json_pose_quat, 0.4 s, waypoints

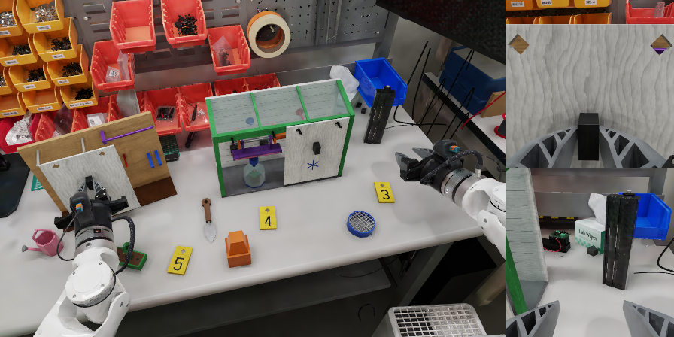R 579 -402 152, 93 19 -33, 20 -98 0, 46. L 551 365 169, 96 29 -6, 29 -96 1, 14. Camera -8 10 774, 69 -3 -73, -8 -100 -3
{"right": {"position": [0.579, -0.402, 0.152], "rotation": [0.061, -0.810, -0.082, -0.577], "gripper": 0.046}, "left": {"position": [0.551, 0.365, 0.169], "rotation": [0.097, -0.720, -0.109, -0.678], "gripper": 0.014}}

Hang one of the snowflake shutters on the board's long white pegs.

{"right": {"gripper": 0.045}, "left": {"position": [0.551, 0.392, 0.168], "rotation": [0.111, -0.705, -0.117, -0.690], "gripper": 0.000}}
